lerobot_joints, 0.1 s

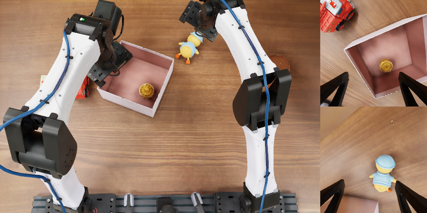R joints 15 137 130 -58 0 45, 551 -107 131, 41 12 -91, -44 -84 -31, 77. L joints -15 109 98 -73 -1 -60, 375 151 162, 10 -3 -99, 71 -70 9, 78. Camera 29 25 884, 31 -1 -95, -1 -100 1
{"right_j1.pos": 15.1, "right_j2.pos": 137.1, "right_j3.pos": 130.1, "right_j4.pos": -57.6, "right_j5.pos": -0.4, "right_j6.pos": 44.8, "right_grip.pos": 81, "left_j1.pos": -14.9, "left_j2.pos": 109.5, "left_j3.pos": 98.4, "left_j4.pos": -72.7, "left_j5.pos": -0.7, "left_j6.pos": -60.4, "left_grip.pos": 82}

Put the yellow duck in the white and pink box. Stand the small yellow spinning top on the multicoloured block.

{"right_j1.pos": 15.0, "right_j2.pos": 140.1, "right_j3.pos": 129.7, "right_j4.pos": -57.0, "right_j5.pos": -0.6, "right_j6.pos": 44.9, "right_grip.pos": 82, "left_j1.pos": -20.7, "left_j2.pos": 110.2, "left_j3.pos": 103.9, "left_j4.pos": -75.1, "left_j5.pos": -0.4, "left_j6.pos": -77.7, "left_grip.pos": 82}
